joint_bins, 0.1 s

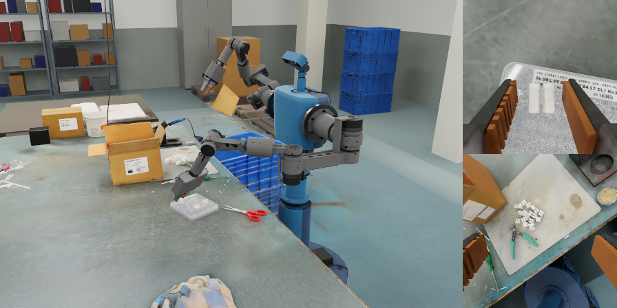R joints 63 7 -114 -73 -114 -103, 299 -497 348, 55 1 -83, -55 -74 -38, 68. L joints 0 87 -36 -106 60 30, 598 124 48, 29 -48 -83, -85 -52 1, 29. Camera 942 1678 811, -32 -88 -34, -94 34 0

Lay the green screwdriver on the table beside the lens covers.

128 128 128 128 128 128 255 119 127 127 125 135 125 101
